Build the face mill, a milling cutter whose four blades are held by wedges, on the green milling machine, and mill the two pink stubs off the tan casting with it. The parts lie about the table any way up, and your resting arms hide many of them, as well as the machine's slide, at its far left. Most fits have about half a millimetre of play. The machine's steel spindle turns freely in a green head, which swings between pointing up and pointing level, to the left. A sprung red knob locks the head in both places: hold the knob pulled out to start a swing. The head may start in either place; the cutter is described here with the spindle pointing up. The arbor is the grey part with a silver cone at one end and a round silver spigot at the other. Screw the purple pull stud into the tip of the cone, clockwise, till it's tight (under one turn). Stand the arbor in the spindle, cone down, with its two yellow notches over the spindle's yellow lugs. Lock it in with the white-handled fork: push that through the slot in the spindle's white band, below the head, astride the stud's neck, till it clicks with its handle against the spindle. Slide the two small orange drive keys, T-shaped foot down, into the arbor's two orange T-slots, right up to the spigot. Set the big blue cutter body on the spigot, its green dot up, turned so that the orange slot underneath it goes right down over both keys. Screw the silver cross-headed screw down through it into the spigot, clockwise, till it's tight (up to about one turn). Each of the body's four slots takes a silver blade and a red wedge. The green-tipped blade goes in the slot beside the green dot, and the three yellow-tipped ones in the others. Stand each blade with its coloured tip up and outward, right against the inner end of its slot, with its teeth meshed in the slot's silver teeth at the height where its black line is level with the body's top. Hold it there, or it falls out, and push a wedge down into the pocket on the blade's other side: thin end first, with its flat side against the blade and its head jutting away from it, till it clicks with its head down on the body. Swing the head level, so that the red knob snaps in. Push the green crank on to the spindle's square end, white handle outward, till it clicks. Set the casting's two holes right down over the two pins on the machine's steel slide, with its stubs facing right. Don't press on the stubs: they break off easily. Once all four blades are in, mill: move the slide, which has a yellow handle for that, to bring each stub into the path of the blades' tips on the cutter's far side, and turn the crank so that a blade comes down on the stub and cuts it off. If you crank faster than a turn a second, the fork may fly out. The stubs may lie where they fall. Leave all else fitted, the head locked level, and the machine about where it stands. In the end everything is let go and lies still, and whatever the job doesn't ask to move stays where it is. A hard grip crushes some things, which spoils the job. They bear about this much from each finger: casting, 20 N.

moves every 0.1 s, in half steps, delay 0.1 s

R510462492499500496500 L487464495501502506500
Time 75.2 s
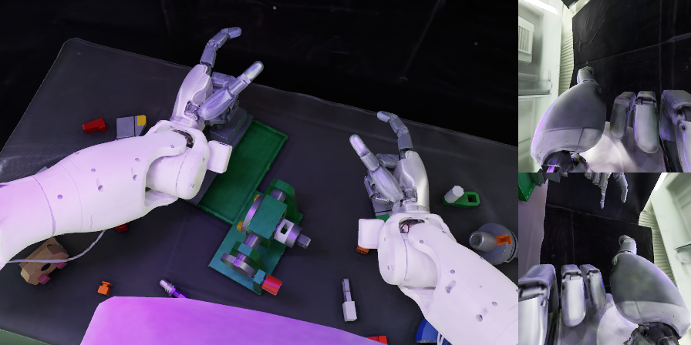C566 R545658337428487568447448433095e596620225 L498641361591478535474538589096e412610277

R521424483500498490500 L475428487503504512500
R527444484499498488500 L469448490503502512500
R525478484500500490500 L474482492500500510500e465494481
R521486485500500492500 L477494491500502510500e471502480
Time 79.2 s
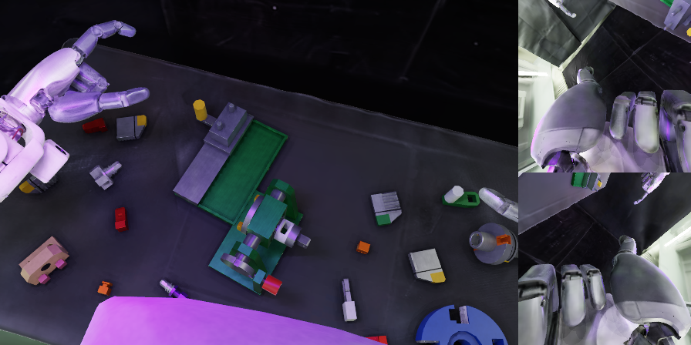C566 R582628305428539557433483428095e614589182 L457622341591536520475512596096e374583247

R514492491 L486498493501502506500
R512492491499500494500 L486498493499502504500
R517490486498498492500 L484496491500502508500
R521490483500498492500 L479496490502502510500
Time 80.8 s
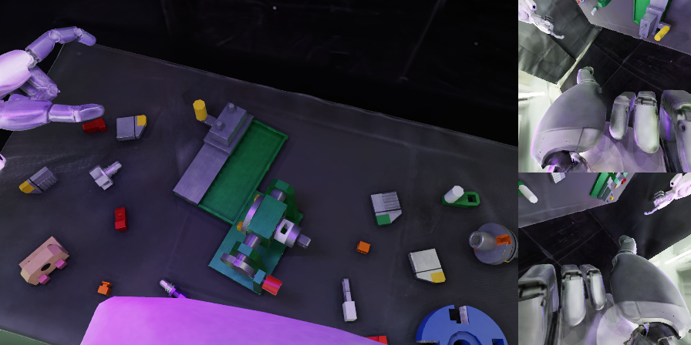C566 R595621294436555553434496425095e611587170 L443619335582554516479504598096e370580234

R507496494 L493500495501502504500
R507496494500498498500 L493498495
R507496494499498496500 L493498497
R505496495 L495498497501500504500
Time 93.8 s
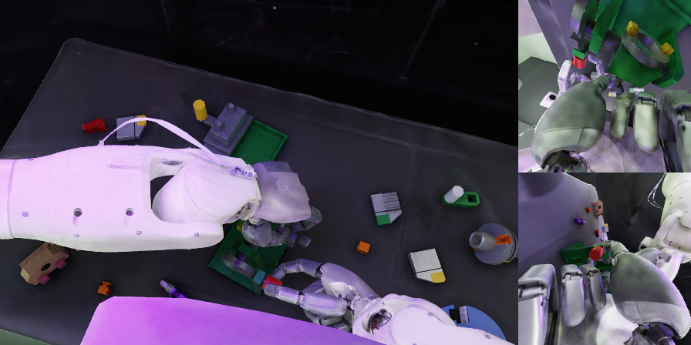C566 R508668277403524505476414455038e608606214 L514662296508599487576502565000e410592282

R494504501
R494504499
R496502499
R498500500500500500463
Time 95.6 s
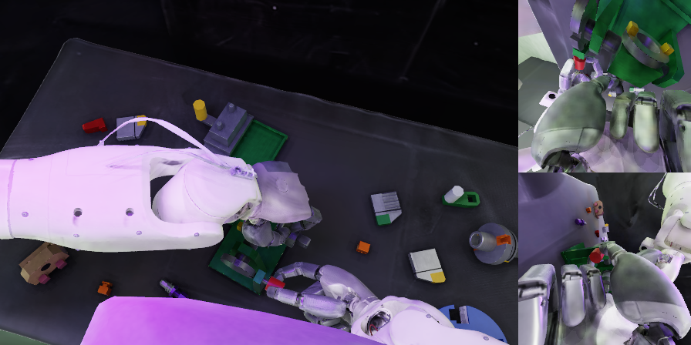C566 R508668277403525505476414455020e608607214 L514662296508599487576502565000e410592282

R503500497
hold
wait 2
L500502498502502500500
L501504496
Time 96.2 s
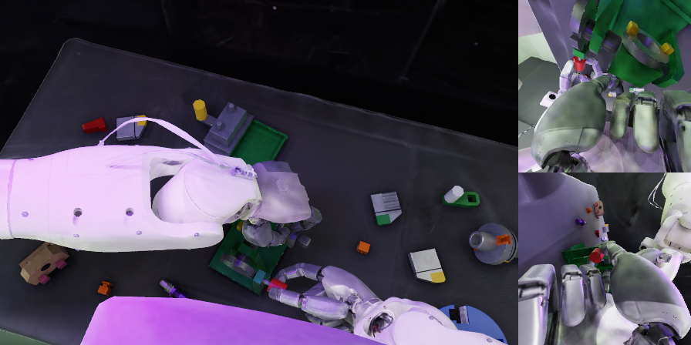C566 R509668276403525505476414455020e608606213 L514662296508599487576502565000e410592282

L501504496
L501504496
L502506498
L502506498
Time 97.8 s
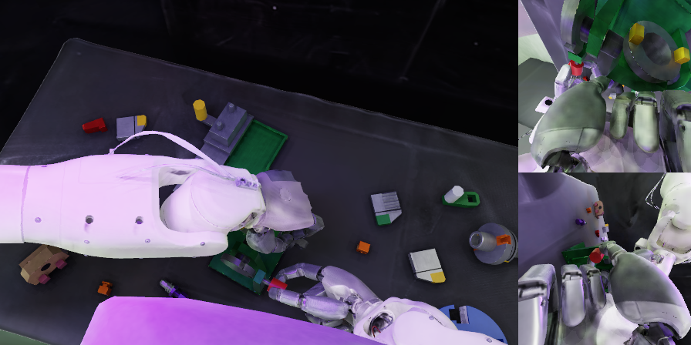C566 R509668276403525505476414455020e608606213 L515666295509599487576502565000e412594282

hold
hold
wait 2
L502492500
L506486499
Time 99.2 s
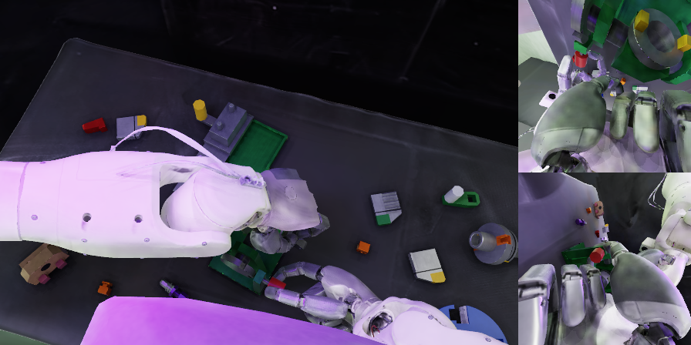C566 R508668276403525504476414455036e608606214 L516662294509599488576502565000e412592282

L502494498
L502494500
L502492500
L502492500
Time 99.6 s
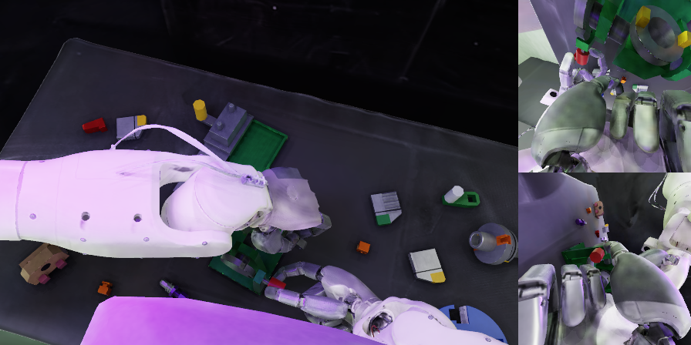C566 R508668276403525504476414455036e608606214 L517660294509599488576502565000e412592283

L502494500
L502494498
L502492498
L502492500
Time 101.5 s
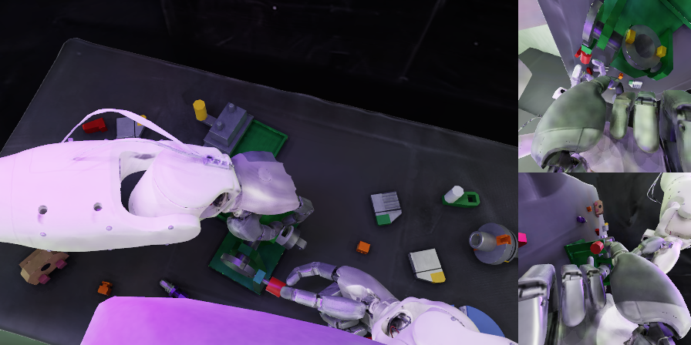C566 R515667276403525504476414455036e610604209 L510654297517597485573498568000e403589278

R504494507504500501500 L485494507497498497500
R500492516508498500500 L480490511497498495500
R500492518510498500500 L476490513496496493500
R500492518511498502500 L476490513496496493500
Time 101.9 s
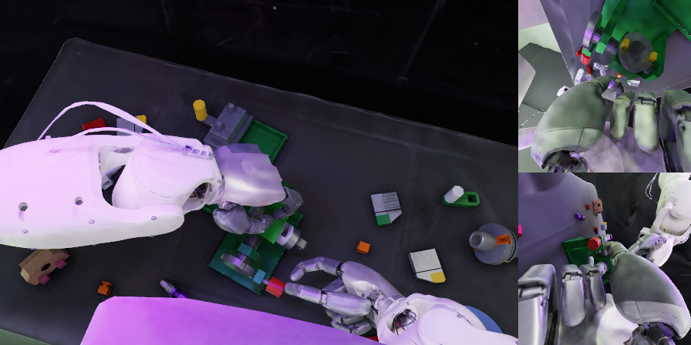C566 R516666278403524505476416451036e610603209 L506653299522596483572496570000e399589276

R500492518511498502500 L478490511496496493500
R500492518511498502500 L478490511494496493500
R500492516510498500500 L476490512494496493500
R500496510 L485494507
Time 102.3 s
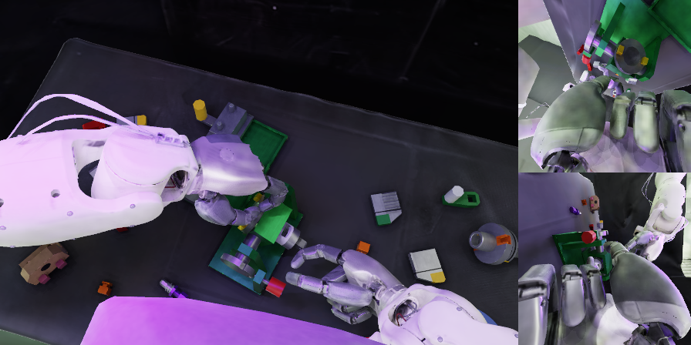C566 R516664282403523506478420445036e610604210 L501650302527594480569495572000e395588272

R501494514506500501463 L497498503
R500492520511498502463
R499492521513498501495
R500492518511498502500
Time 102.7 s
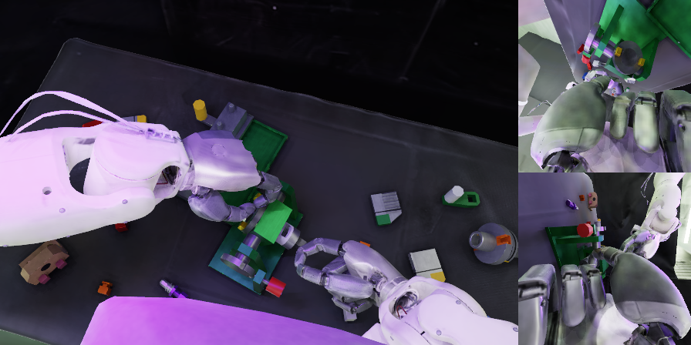C566 R516663285403522506479423439000e609604211 L500650303529594480568495573000e393588271

R500494516509498502500
R499494515508498500500
R499494515508498500500
R500496508
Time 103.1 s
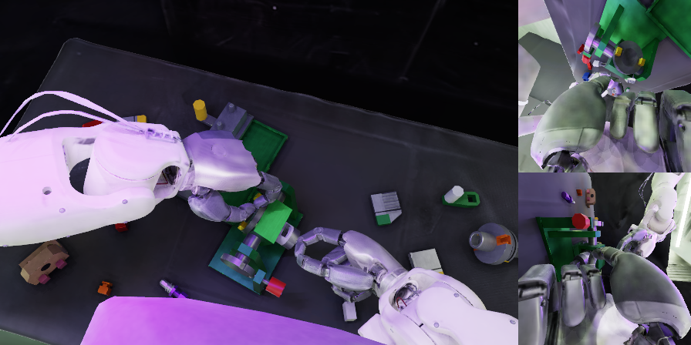C566 R516662289402521507480427434000e609605213 L500650303529594480569495573000e393588271

R497500507504500501500
R498502509506500501500
R498502511
R498502511504498499500
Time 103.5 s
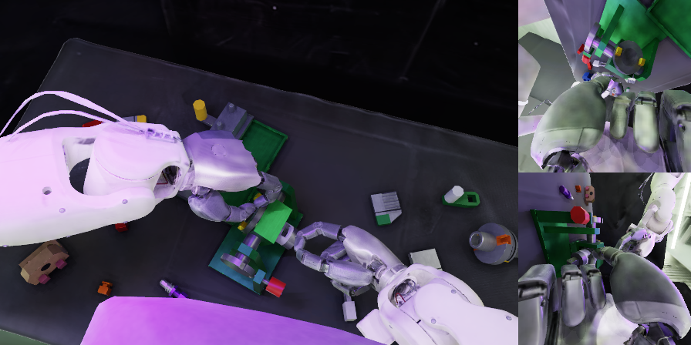C566 R516662290402520507480430432000e608605214 L500650303529594480569495573000e393588271

R498502509
R497502507504500501500
R497500507
R497500507504498501500
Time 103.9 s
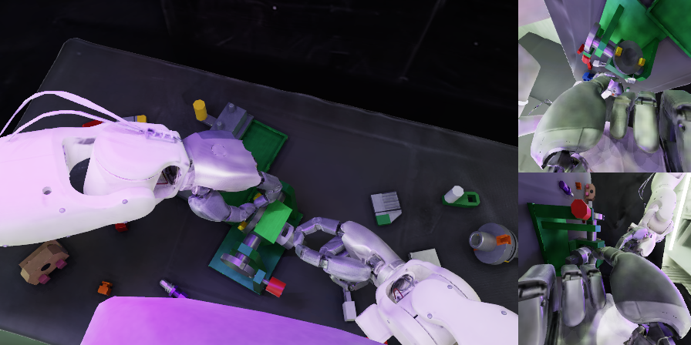C566 R516662292402520507481432430000e607606215 L500650303529594480569495573000e393588271

R499500506
R499502506502500500500
R497502507504500499500
R497502507
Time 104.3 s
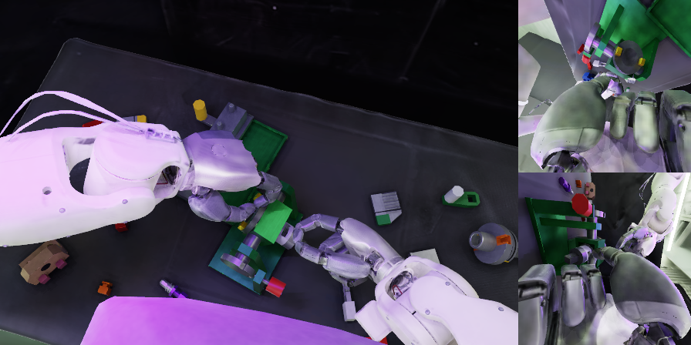C566 R516663294402520507481433428000e607607216 L500650303529594480569495573000e393588271

R497502507504500501500
R497500507
R499502506502498502500
R499500504
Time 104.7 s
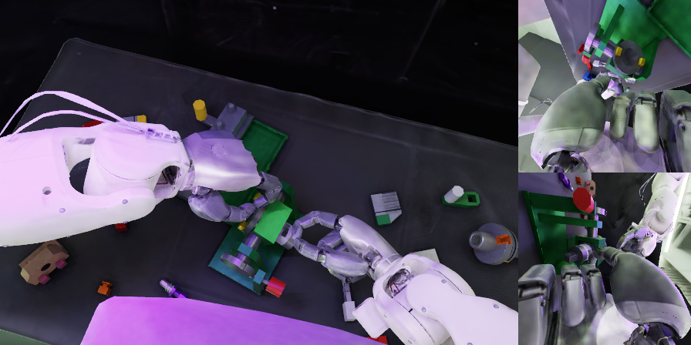C566 R516663295402519507482435426000e606607217 L500650303529594480569495573000e393588271

hold
hold
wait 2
R498502502
R498506502
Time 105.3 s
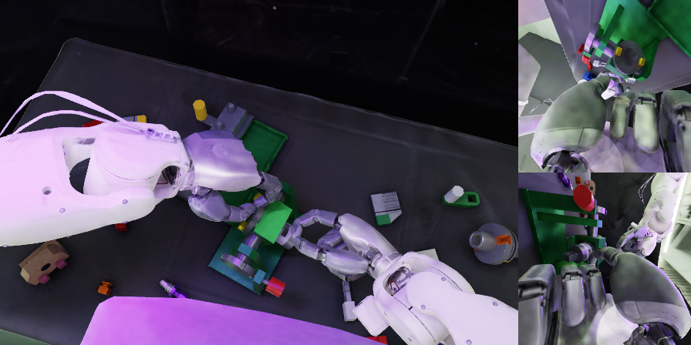C566 R515663295402519507482435426000e606608218 L500650303529594480569495573000e393588271

R498508502
R500508500
R500506500
R498504500
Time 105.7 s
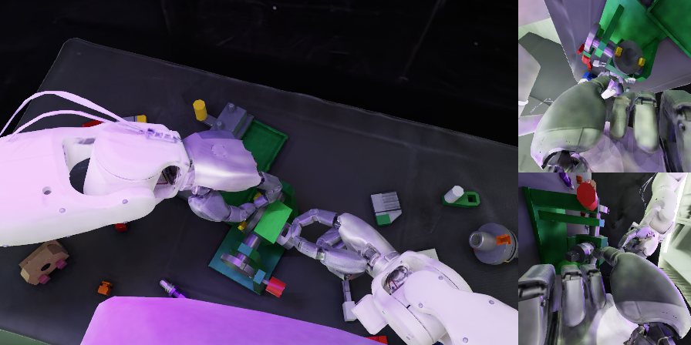C566 R515665296402519507482436426000e605608218 L500650303529594480569495573000e393588271

R500506500
R500508500
R500508500
R500508498
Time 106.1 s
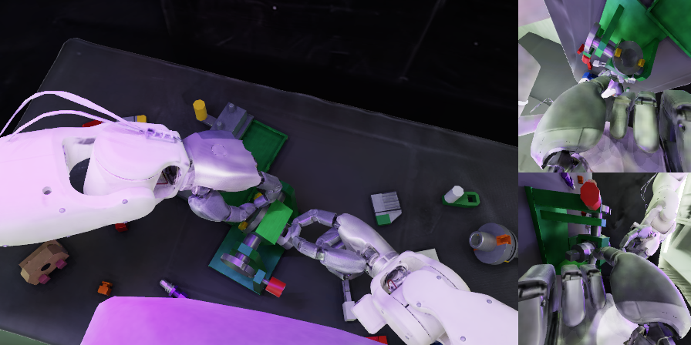C566 R515665296402519507482436426000e605609219 L500650303529594480569495573000e393588271

R500508498
R500508500
R500508500
R500508498
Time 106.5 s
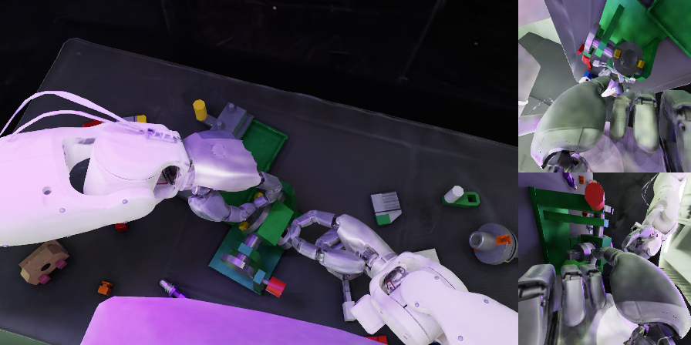C566 R515667296402519507482436426000e605609219 L500650303529594480569495573000e393588271

R500508498
R500508500
R500510500
R500508500
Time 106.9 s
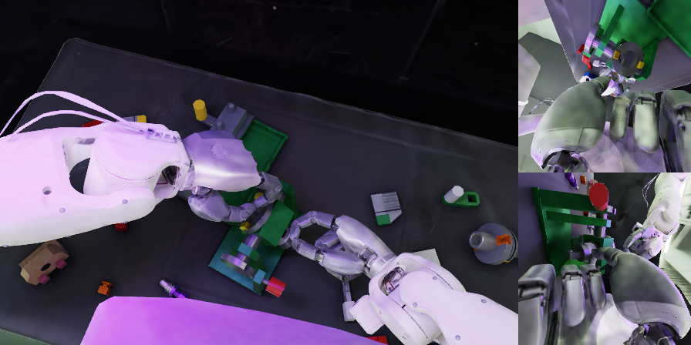C566 R515668296402519507482436426000e604610219 L500650303529594480569495573000e393588271

R498506498
R498508498
R498508500
R498508500
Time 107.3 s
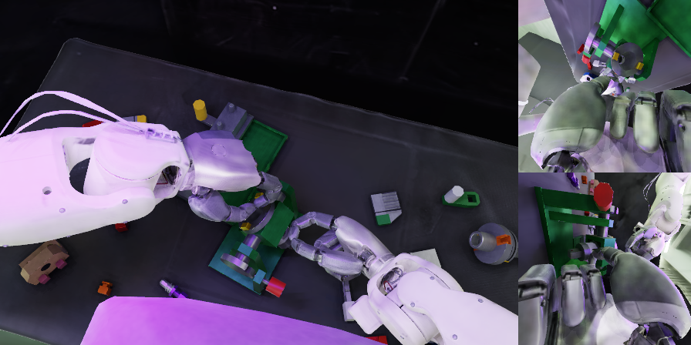C566 R515670296402519507482436426000e604611220 L500650303529594480569495573000e393588271

R498508498
R498506498
R498508500
R498508500
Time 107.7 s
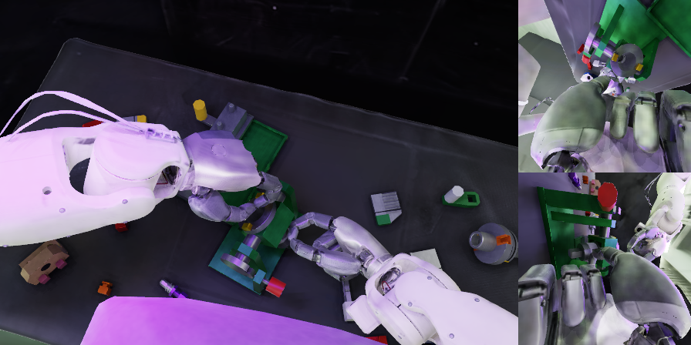C566 R514671297402519507482436426000e603611220 L500650303529594480569495573000e393588271

R498508500
R498508500
R498508498
R498506498
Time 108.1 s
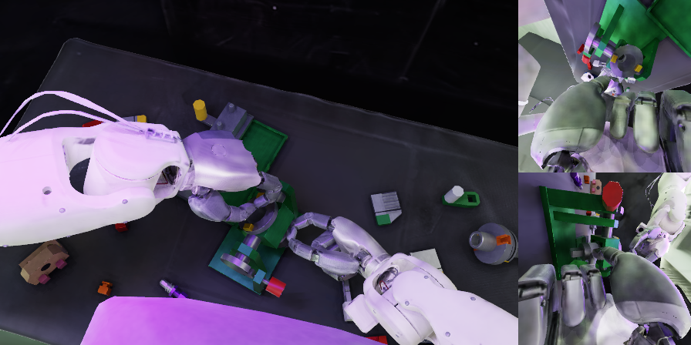C566 R514672297402519507482436426000e602612221 L500650303529594480569495573000e393588271

R498508500
R496508501
R496508501
R496508501
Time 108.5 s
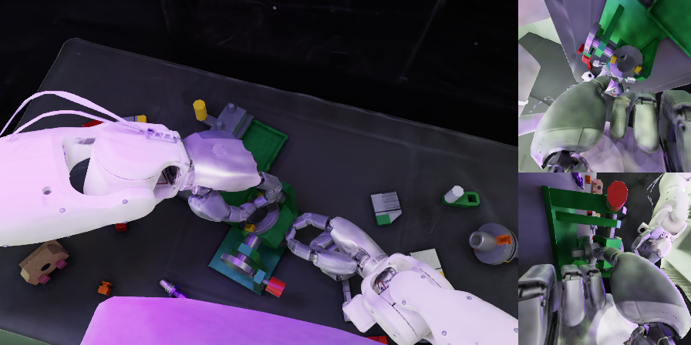C566 R514673297402519507482436426000e602613222 L500650303529594480569495573000e393588271

R498508500
R498506498
R496506499
R496506501
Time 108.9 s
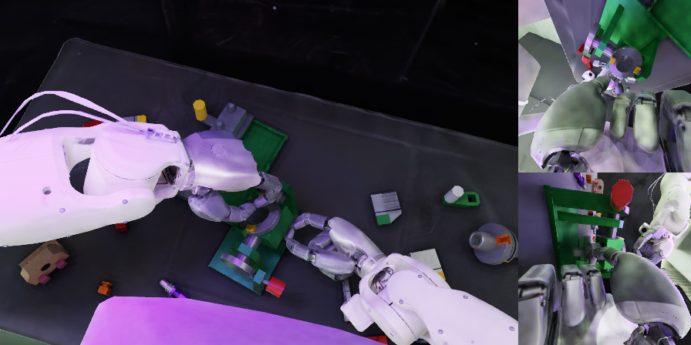C566 R513675298402519507482436426000e601614222 L500650303529594480569495573000e393588271

R496506501
R496506501
R496508501
R496506501
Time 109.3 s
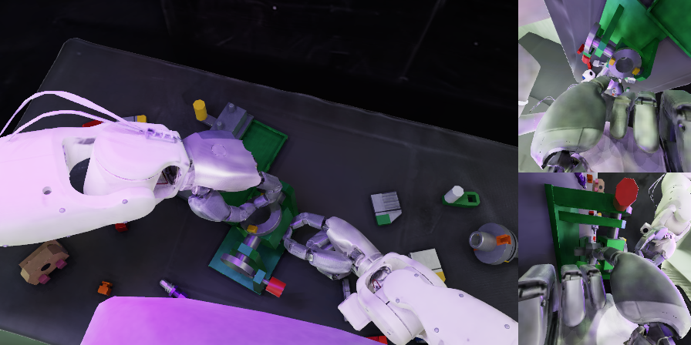C566 R512676298402519507482436426000e600614223 L500650303529594480569495573000e393588271

R496506501
R496506501
R496506501
R494506501
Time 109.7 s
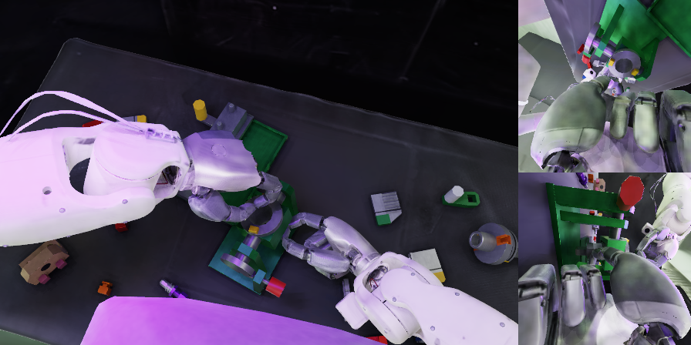C566 R512677298402519507482436426000e600615224 L500650303529594480569495573000e393588271

R494506501
R496506501
R496506501
R496504501
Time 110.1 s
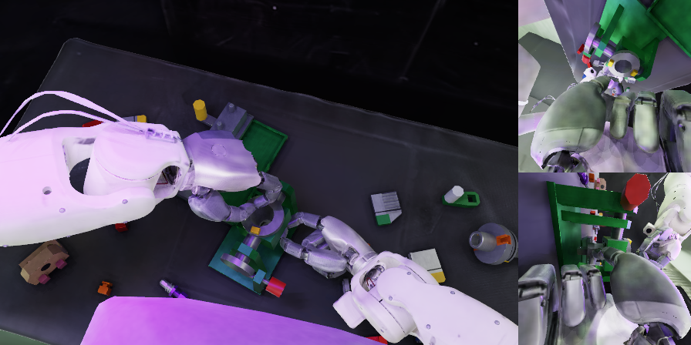C566 R511678299402519507482436426000e599616225 L500650303529594480569495573000e393588271

R494504501
R494506501
R494506501
R494504501
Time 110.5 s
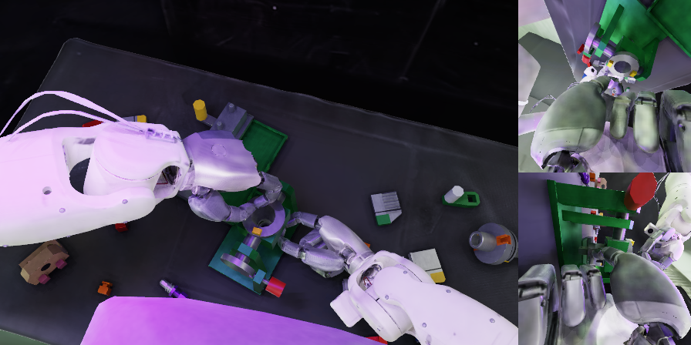C566 R510678299402519507482436426000e598616225 L500650303529594480569495573000e393588271

R496504501
R494504501
R495504503
R500500500
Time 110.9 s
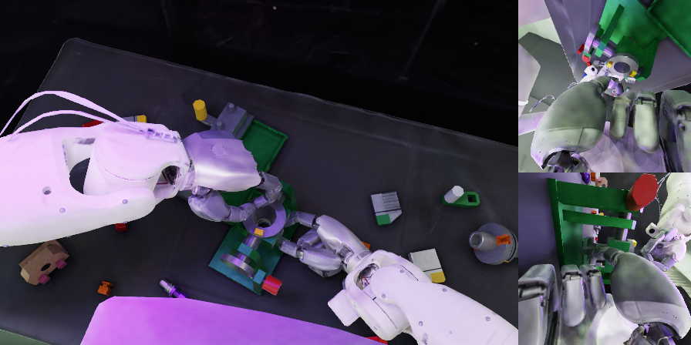C566 R509679300402519507482436426000e597617226 L500650303529594480569495573000e393588271

R500500500
hold
hold
hold
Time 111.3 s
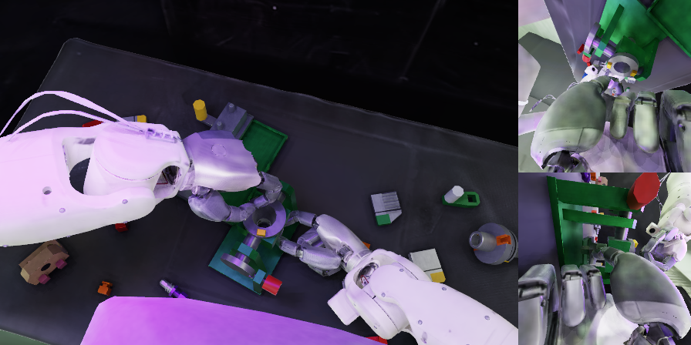C566 R509679300402519507482436426000e597617226 L500650303529594480569495573000e393588271

R509496494
R518492488
R522492487
R518492488
R516492490502502500500
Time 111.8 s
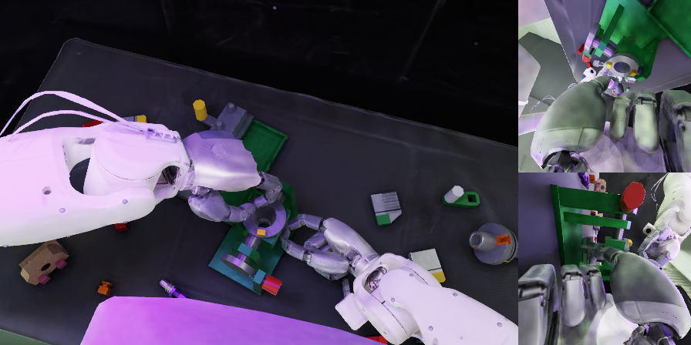C566 R512678298402519507482435426000e599615224 L500650303529594480569495573000e393588271

R516494490
R513496493
R526474486
R538452477
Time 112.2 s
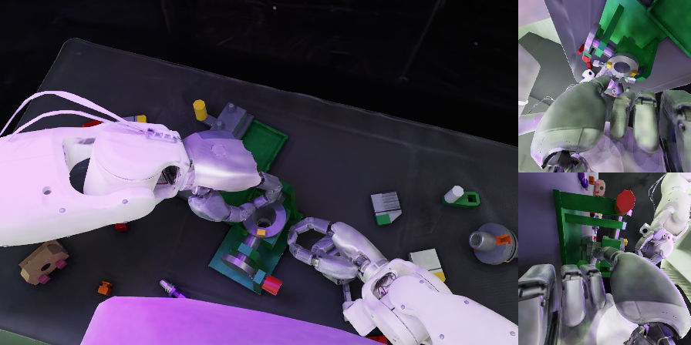C566 R515675296402519508482436425000e602613221 L500650303529594480569495573000e393588271

R528472488
R510494498
hold
hold
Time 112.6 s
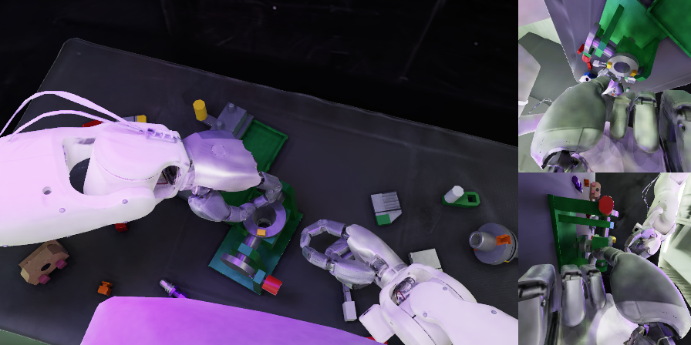C566 R519670293402519508482436425000e606609216 L500650303529594480569495573000e393588271

L488504494
L479506488
L475506487498498500500
L477506487498496498500
L477506487
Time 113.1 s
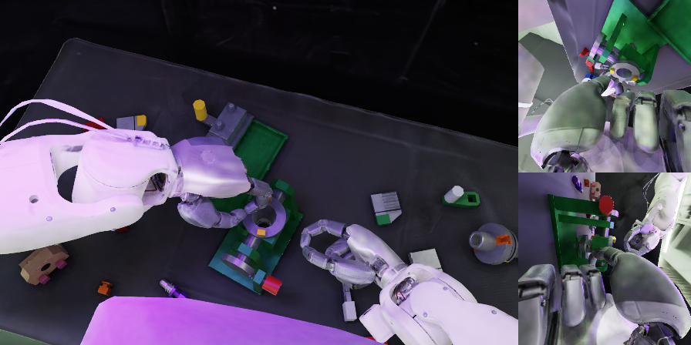C566 R519670293402519508482436425000e606609216 L496651300529593479568495573000e390587268

L475508487498498500500
L475508487496498499500
L477506487
L477508487498498500537
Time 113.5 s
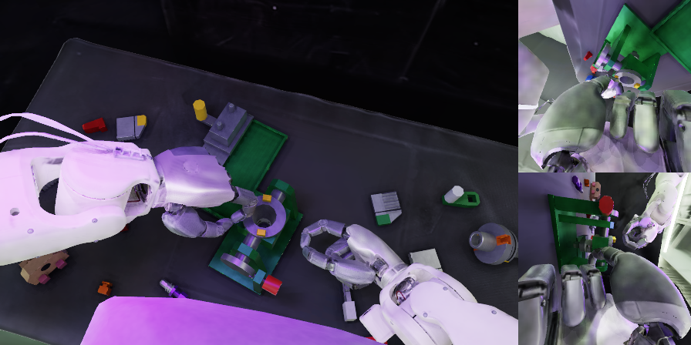C566 R520670293402519508482436425000e606609216 L491652297530593478567496574000e386587264

L477512489498498500537
L477512489498498498521
L477512487
L477512487498498500500
